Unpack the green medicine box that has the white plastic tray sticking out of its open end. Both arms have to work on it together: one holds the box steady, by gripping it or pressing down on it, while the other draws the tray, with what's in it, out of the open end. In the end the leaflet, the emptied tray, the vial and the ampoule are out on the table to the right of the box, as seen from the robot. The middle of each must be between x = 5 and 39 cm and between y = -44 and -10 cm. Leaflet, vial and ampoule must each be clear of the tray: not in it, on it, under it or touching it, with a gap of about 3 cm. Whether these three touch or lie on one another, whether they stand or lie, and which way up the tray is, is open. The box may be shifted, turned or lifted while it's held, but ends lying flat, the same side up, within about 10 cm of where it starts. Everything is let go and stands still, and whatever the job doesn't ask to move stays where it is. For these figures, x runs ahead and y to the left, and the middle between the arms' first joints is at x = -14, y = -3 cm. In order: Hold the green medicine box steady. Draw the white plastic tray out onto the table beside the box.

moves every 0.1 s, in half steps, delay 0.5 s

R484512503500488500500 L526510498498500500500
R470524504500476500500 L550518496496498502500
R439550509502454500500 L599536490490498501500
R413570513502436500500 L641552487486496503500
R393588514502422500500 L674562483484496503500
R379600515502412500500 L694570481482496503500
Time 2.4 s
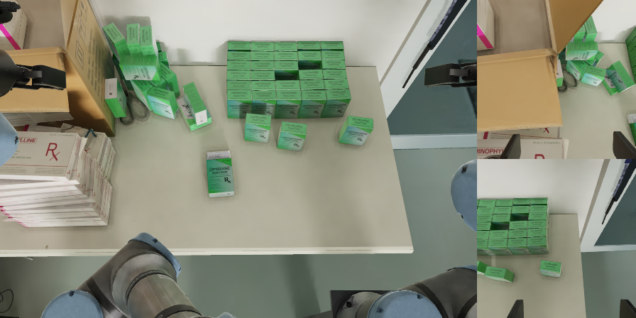C564 R595634351499586551600501501087 L417640351504589546600496498088

R371606512504406500500 L702574479482496503500
R369610510504404500500 L704578478480496502500
R367612506504404502500 L700584477480494502500
R367612502504404502500 L692590477480494504500
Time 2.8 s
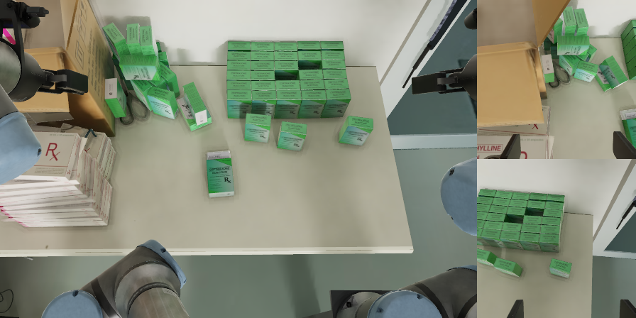C564 R588640353489586550598501521087 L430644350503591542600497499088

R368614500505406510500 L676604477482494505500
R368614498509406517500 L662616478482496505500
R368614494510410527500 L642632481482496503500
R370614492511412535500 L624646481482496501500
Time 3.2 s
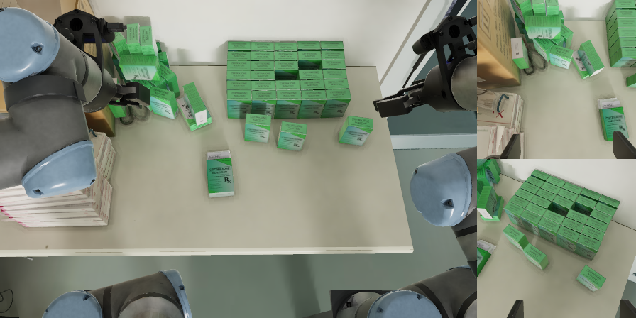C564 R572653354470585543582500557087 L454653348502594534600497501088

R373614488511414541500 L602662482482496501500
R373614486511414543500 L584676482482496501500
R373614482511414545500 L562692483482496501500
R373616480511414545500 L545704483484494501500
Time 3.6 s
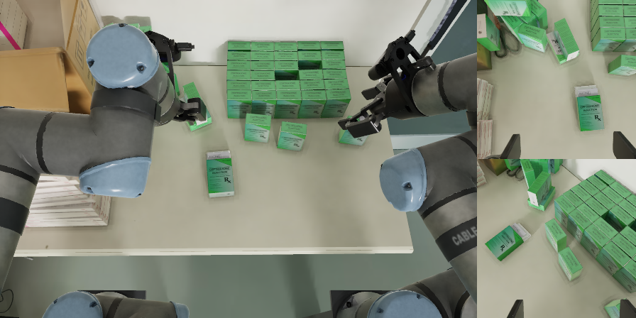C564 R556667354452583529554502584087 L475666346500596527600499503088

R389604481509426541500 L531714484484494499500
R403592483507436535500 L523720486484494499500
R433564487506456525500 L517696485486496499500
R456540493503472516500 L513670487486496499500
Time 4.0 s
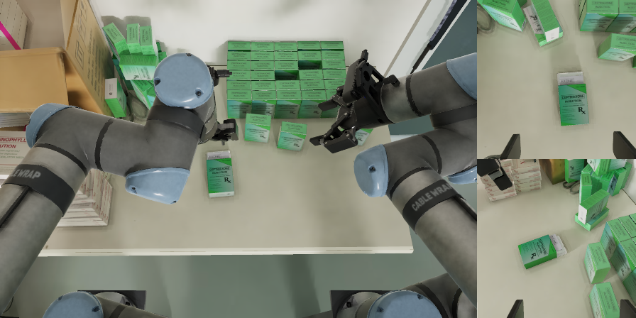C564 R540681353432572510519504598087 L487685344499598519600500505088

R476520498503486510500 L509618491490498499500
R488508499502494504500 L505574492494498500500
R494502500 L502542496
L500520496
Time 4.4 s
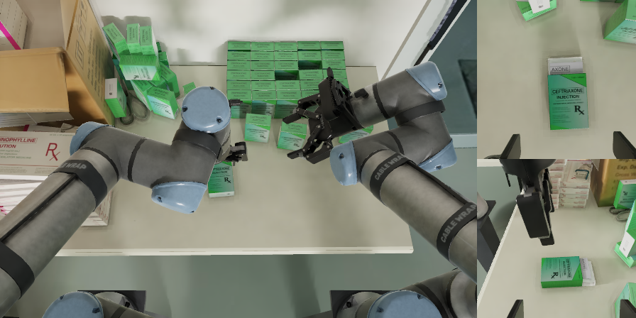C564 R527694351421560490488502599087 L491711342499599513600500507088

L500510498
L500506498
hold
hold
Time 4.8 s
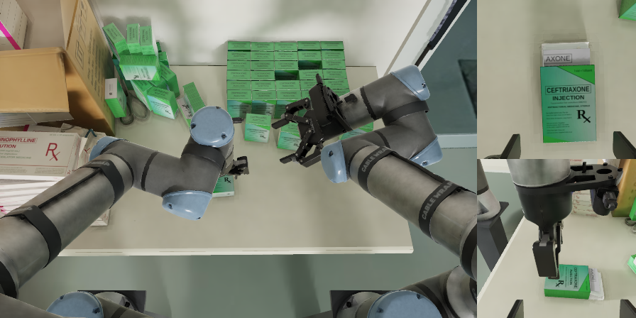C564 R524696351419557485482500598087 L492725341499600509600500508088

hold
hold
L504512502
L508524503
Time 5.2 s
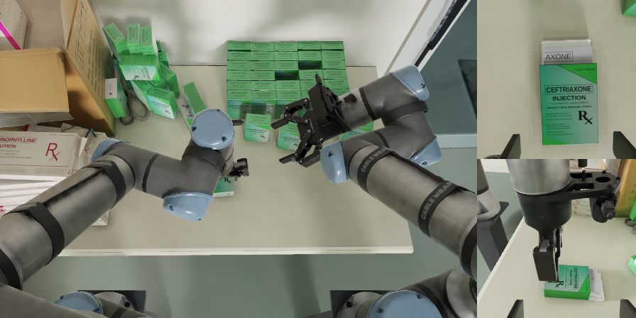C564 R524696350420558485482500598087 L492726341499600509600500509088

L510542505
L510556507
L508562507
L504564506
L502556506
L500548504
L500530502500500500460
L500516502500500500460
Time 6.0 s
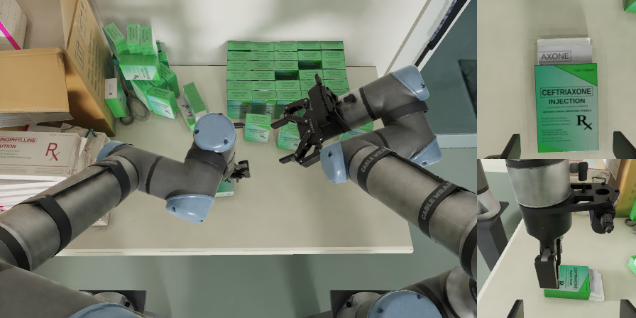C564 R524696350420558485482500598087 L493731342499600509600500509088

L500506502500500500460
hold
L500500500500500500460
L500500500500500500460
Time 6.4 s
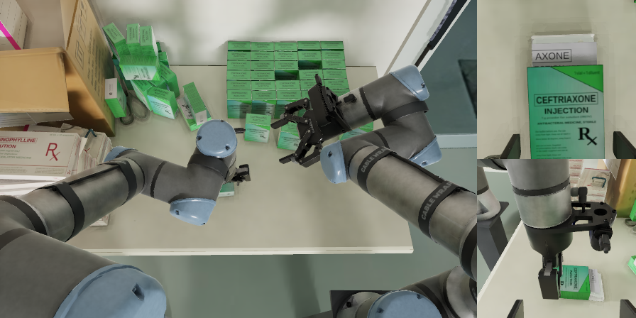C564 R524696350420558485482500598087 L493738342499600509600500509088

L500500500500500500460
L500500500500500500460
L500488500
L500476500
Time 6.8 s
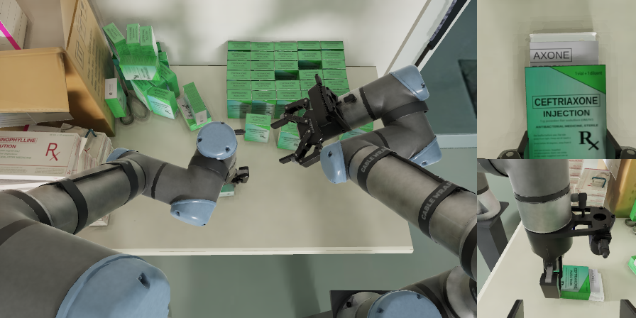C564 R524696350419558485482500598087 L493739342499600509600500509068

L500450500500508500490
L500424502500514500490
L500418502500532500490
L498420502500548500490
L496430502500564500490
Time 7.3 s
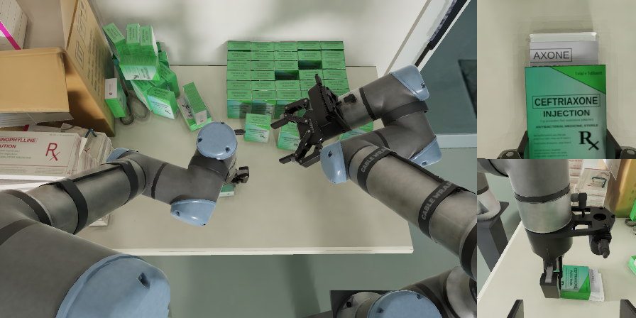C564 R524696350419558485482500598087 L493738342499600508600500509068

L492440503500576500490
L490446503500584500490
L486452503502588500490
R498502500 L484456503502590498490
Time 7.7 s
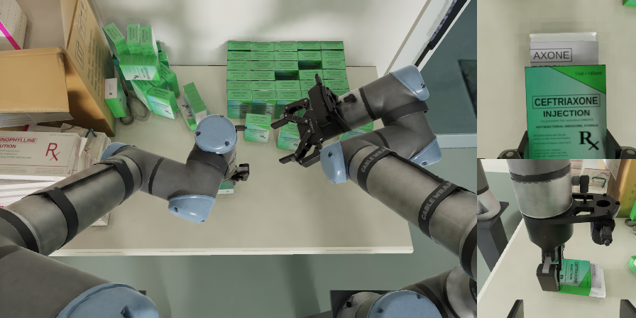C564 R524696350419558485482500598087 L493730342500600508600500500068

R496504500 L482458503502592498490
R484512499 L478462502500592498490
R472520496 L474464502500592500490
R461530491 L470466504500592500490
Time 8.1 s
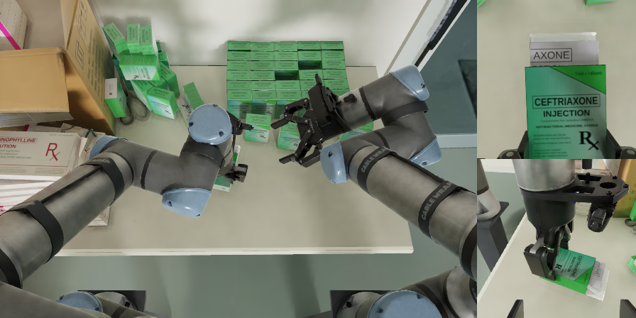C564 R524696350419558485482500598087 L492723342502600507595500469068

R453536490 L468468504500592500490
R449538488 L466470503500592500490
R447540488 L466472503502592500490
R453536488 L472478502502582500490
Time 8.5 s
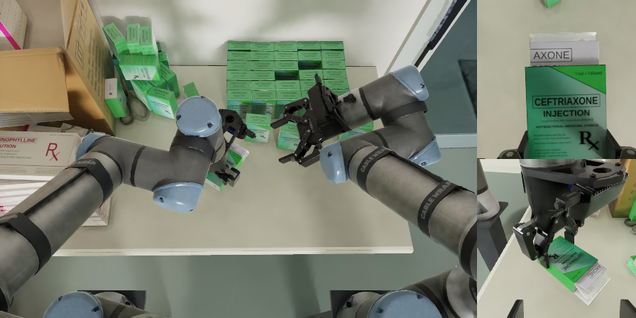C564 R523696351419557486482500598087 L490719342506600506576500435068

R459532491 L478482502502570500490
R471522492 L486488501500548500490
R480514494 L490492501500530500490
R488508495 L494494502500516500490
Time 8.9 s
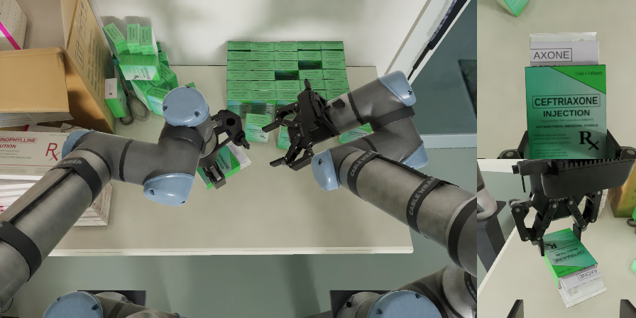C564 R517700350419558486482500598087 L486715343507600503546499411068

R494506498 L496496502500508500490
R496504498 L498496502
L500496502
L500496502
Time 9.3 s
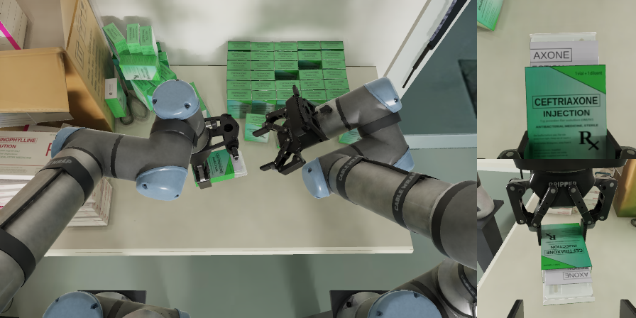C564 R513704349419557486482500598087 L483714343508600501521500402068

hold
hold
R490508493
R481516490
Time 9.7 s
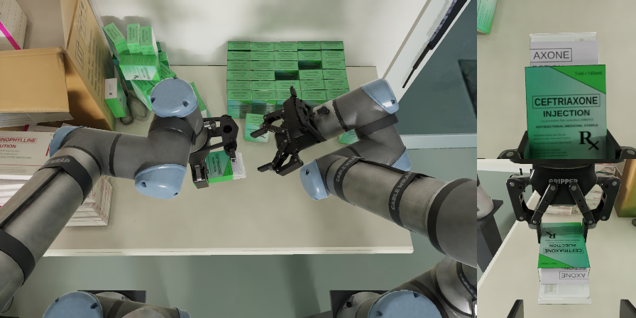C564 R512704349419557486482500598087 L483714343508600501518499402068

R467526487
R455536485
R449538486
R447540486
R455534490
R463528491
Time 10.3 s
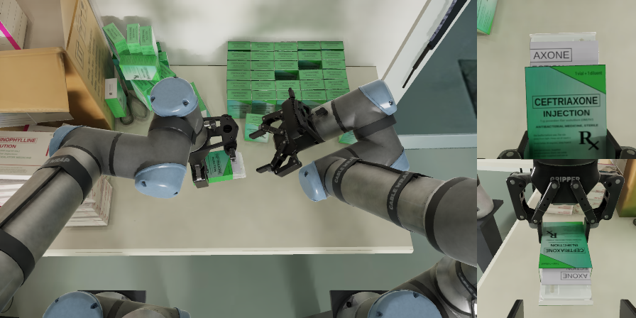C564 R511706348420558486482500598087 L483713343508600501517500402068

R476516496500500500460
R488508497500500500460
R496502500500500500460
hold
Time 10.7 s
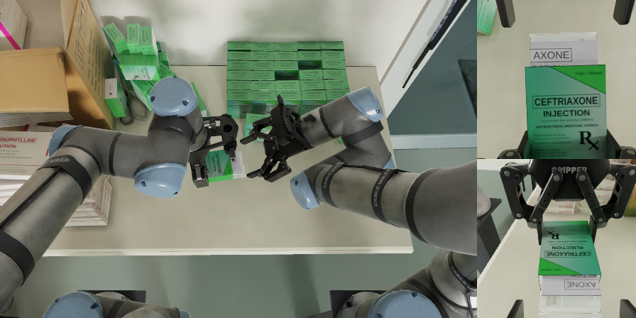C564 R504711346420558485482500598087 L483713343508600501517500402068

R500500500500500500460
R500500500500500500460
R500500500500500500460
R512500503500500500460
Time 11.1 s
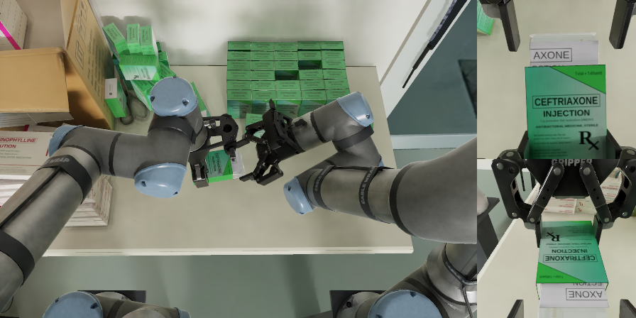C564 R502712346420558485482500598066 L483713343508600501517500402068

R524500504
R548498508
R567498513
R583494516
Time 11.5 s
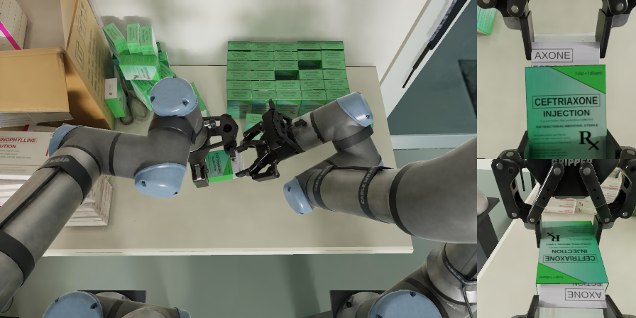C564 R502712346420558485482500598060 L483713343508600501517500402068

R593492517
R603482518
R609472520
R601466520
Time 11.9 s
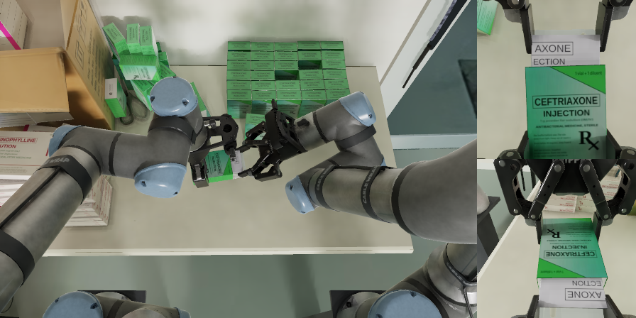C564 R505712346420558485482500598060 L483713343508600501517500402068

R589466517
R563472513
R539480509
R522486506
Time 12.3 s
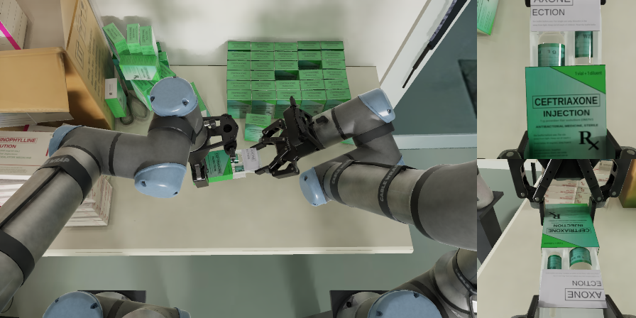C564 R517711348420558485482500598060 L483713343508600501517500402068

R512492503
R506494502
R504496502
R502496502
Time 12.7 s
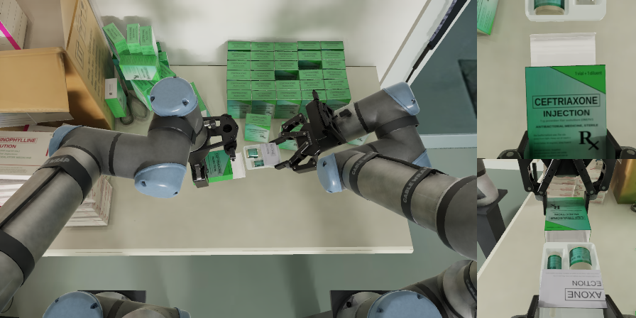C564 R527708350420558485482500598060 L483713343508600501517500402068

R502496502
R500496502
R514496499502498494490 L500500500500496500490
R528494498503498488490 L502502500500492500490
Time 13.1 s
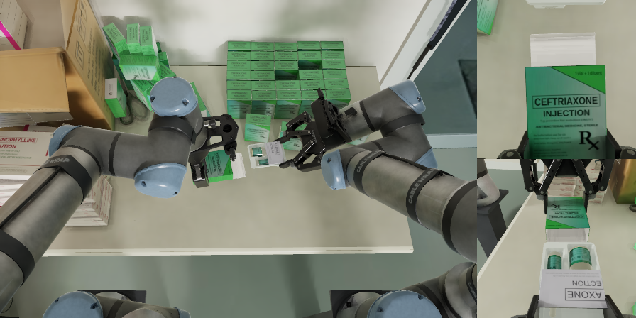C564 R528708350420558485482500598060 L483713343508600501517500402068

R561496493506496474490 L508504501500474500490
R587494489507496464490 L514508499500456500490
R612498484509492459490 L522514500500436500490
R626502480509488459490 L528518498500420500490
R636512476509480465490 L532522498500412500490
R640520475506474472490 L534526499502406500490
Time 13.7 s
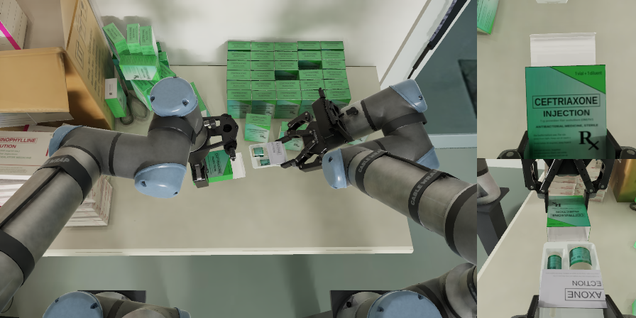C564 R530707350422560485481500598060 L483713343508600501520500402068

R644534475506470478490 L532528498502404500490
R644546475505468482490 L530530498502404500490
R646564475508468481490 L528532498500402500490
R646580473510470479490 L526534500500402498490
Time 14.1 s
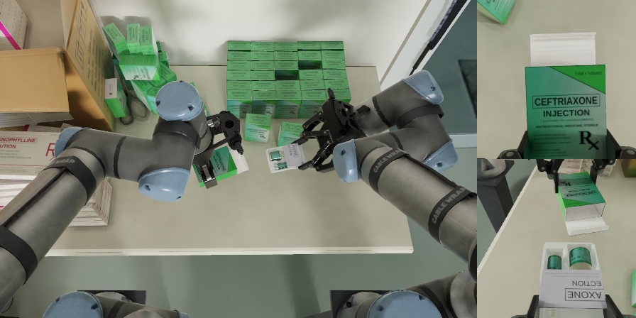C564 R543708348433573485478500598060 L486715343507600503546499411068

R638586475512472473490 L522538500500402498490
R630590476514476469490 L518540499500402500490
R596568479519482455490 L514542499500408500490
R565546483526488444490 L512544499500414500490
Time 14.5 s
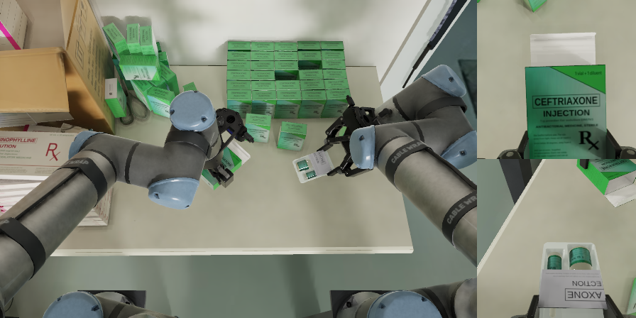C564 R560712345443579479466500594060 L490718343505600506577500436068

R533516486533492432490 L508558499500428500490
R507494488540496425490 L506570500500440500490
R491482489544498421490 L504574500500458500490
R481476488546500419490 L502572500500472500490
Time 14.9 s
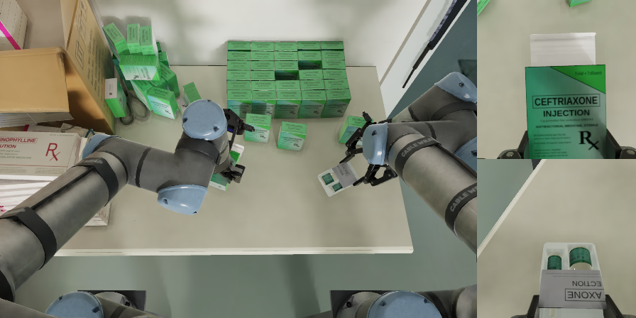C564 R576723342455587478455500590060 L492723343503600508596500473068

R473476488548500417490 L500558500500484500490
R469478488548500417490 L500546500502490500490
R465482485548500417490 L500530500502496500520
R463486485551498416490 L500520500500498500520
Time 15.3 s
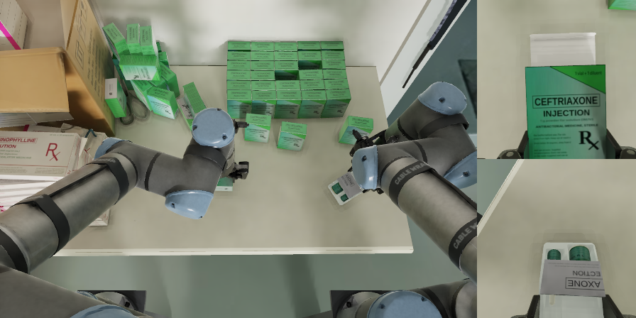C564 R580724340487599491452502588060 L493731343500600508600500503068

R459488485550498418490 L500510500500498500520
R457490485548496417490 L500504500500500500520
R457490485546496423490 L500482500500500500519
R459492485544496427490 L500464500
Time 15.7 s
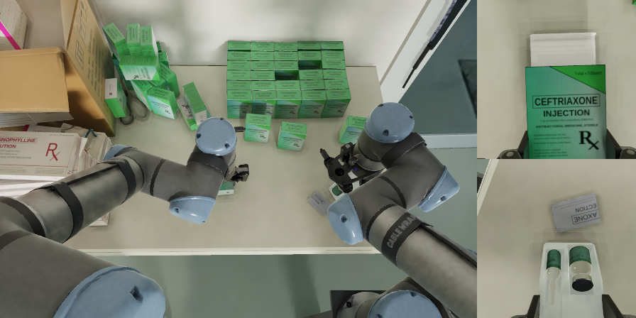C564 R577723338518598507453503588060 L493737343499600508600500509068

R459494485541496431490 L500426500
R461496485539496433490 L502396502
R465498487535498442490 L502360502
R471500488530498452490 L502334500
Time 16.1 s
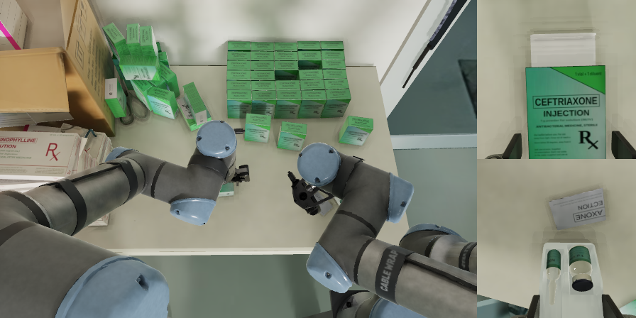C564 R573722335551583524454503589060 L493738343499600508600500509088

R479500492521498467490 L500340500
R486500495514498479490 L500352498
R492500497507498488490 L500394498
R494500500502500494490 L500432500
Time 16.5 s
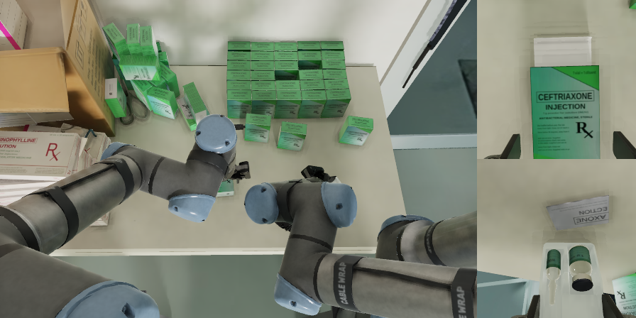C564 R568721333571560537453502588060 L493729342499600508600500509088

L500462500
L500480500
L500488500
L500494502
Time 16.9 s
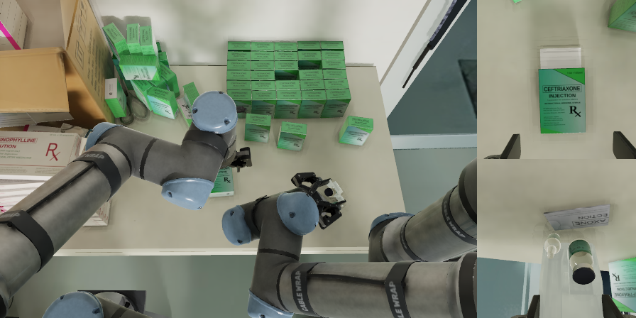C564 R566721333578546542453501588060 L493710342499600508600500509088

L502494502
L502496502
L502496502
hold
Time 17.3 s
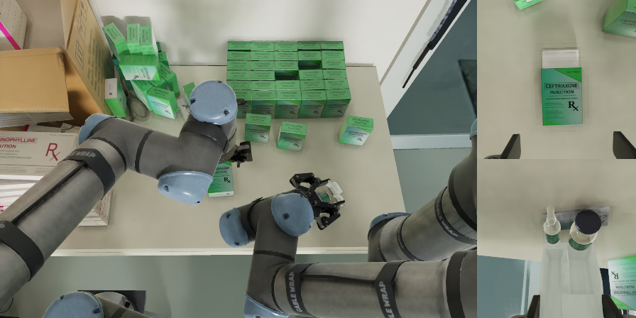C564 R565721333579545542453501588060 L493707342499600508600500509088

hold
R512498505495500512490
R521496510490500521490
R541492519479500542490
R554488528469498560490
R567488535462498575490
R575486540458498583490
R579488542455498587490
R579488544455498589490
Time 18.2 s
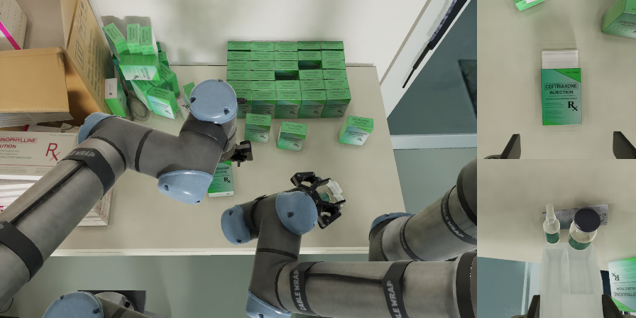C564 R567721333576551540453501588060 L493706342499600508600500509088

R579492544457498591490
R577498546457498591490
R573502548459498593490
R571508548459500593490
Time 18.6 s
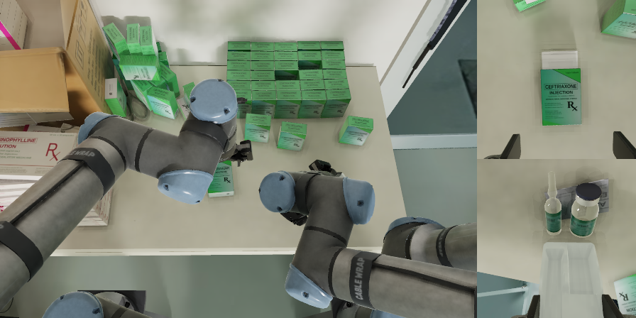C564 R575720337556578527454502589060 L493706343499600508600500509088

R565518543459500593490
R559526541459500593490
R553536536459502593490
R548544530457502593490
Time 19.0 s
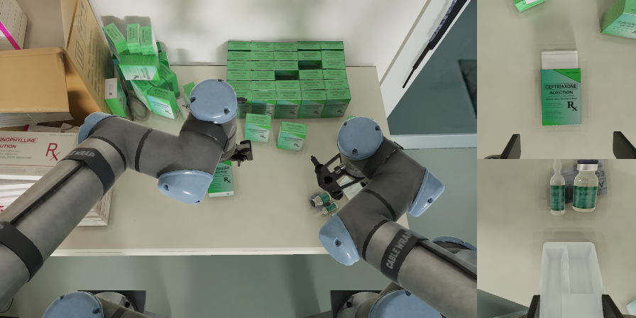C564 R584721341523597508453504588060 L493706343499600508600500509088

R538552525457502589490
R531558520457502587490
R521556514462502577490
R513554509467502568490
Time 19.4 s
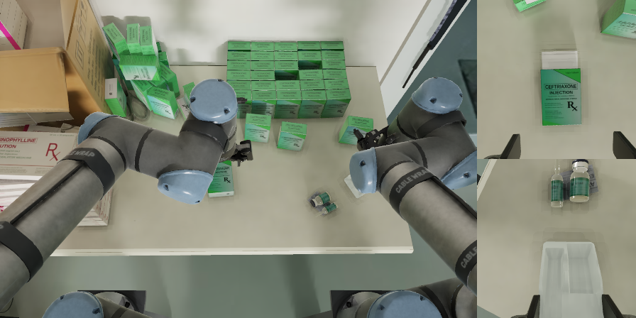C564 R591723346485598489452503588060 L493706343499600508600500509088

R508544507476502552490
R506536504481502541490
R504524502488502525528
R502514502493502515528
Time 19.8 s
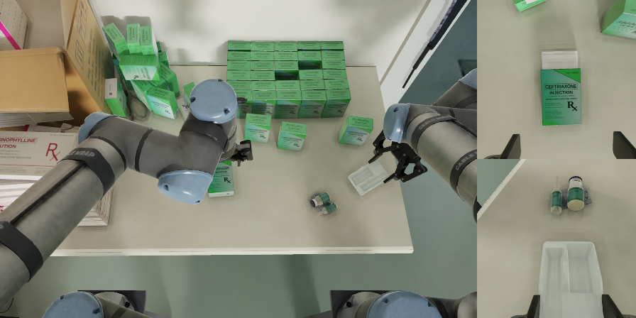C564 R596730348451583472452501587060 L493706343499600508600500509088

R500508500495500508528
R500504500498500504528
R500502500500500502522
R500502500500500500506
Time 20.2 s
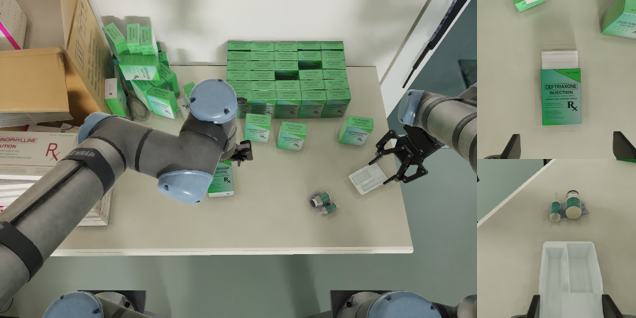C564 R597735349435567464452500588060 L493706343499600508600500509088

hold
hold
R506486502
R512470507
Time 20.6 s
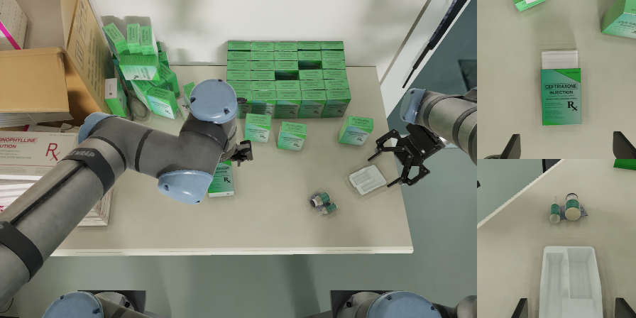C564 R597735349433564463452500588087 L493706342499600508600500509088

R521434512502500496500
R531402516504500494500
R535366519509500485500
R535338519514500477500
R531342516514500475500
R525354514514500475500
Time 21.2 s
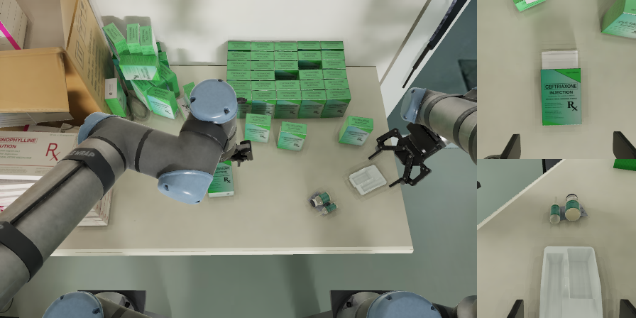C564 R597734350433564463452500588087 L493706343499600508600500509088

R515394509510500481500
R510432505507500487500
R504462502505500492500
R502480500
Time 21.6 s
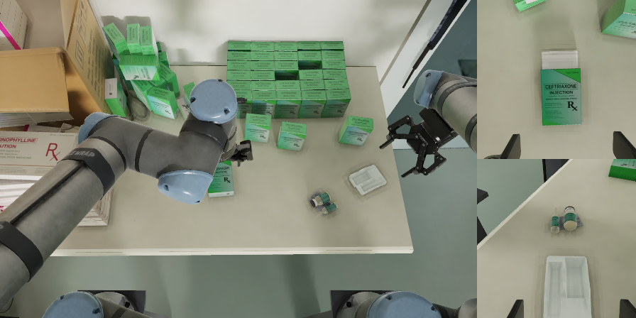C564 R602718352437570466453500588087 L493706343499600508600500509088

R500490500
R500494500
hold
hold
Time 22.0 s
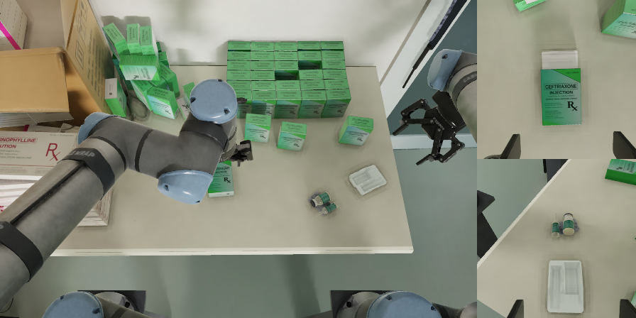C564 R604706353443576469453500588087 L493706343499600508600500509088

hold
hold
hold
hold
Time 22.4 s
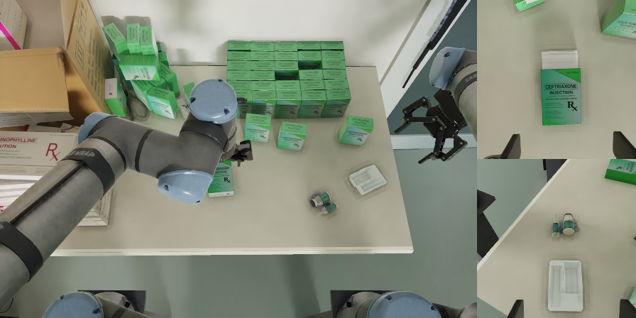C564 R604705353443576469453500588087 L493706343499600508600500509088

hold
hold
hold
hold
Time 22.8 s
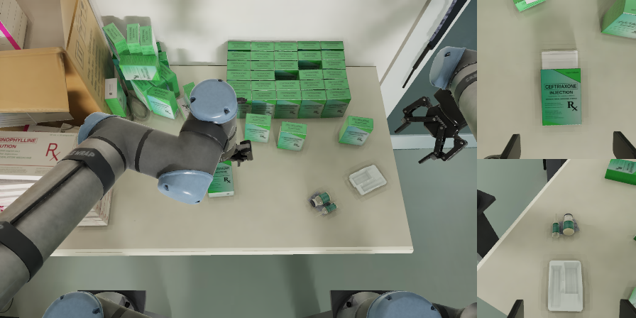C564 R604704353443576469453500588087 L493706343499600508600500509088

hold
hold
hold
hold
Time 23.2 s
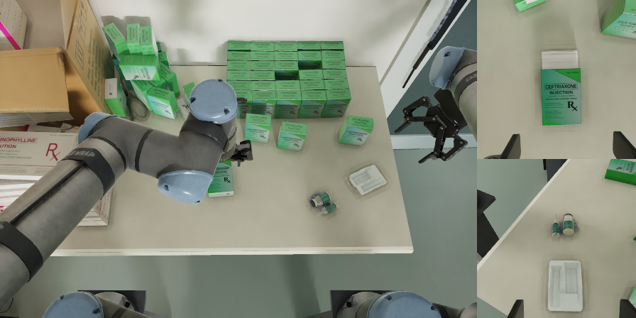C564 R604704353443576469453500588087 L493706343499600508600500509088

hold
hold
hold
hold
